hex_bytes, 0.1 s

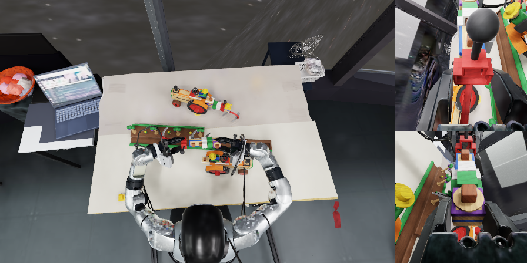R 63 780 259, -96 16 24, 0 -84 54, 31. L -77 778 259, 89 25 38, 0 84 -54, 37. Camera 1031, -2 93 37, 100 2 0

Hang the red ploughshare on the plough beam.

800800800800800800CA77F782182A8758587D1B68
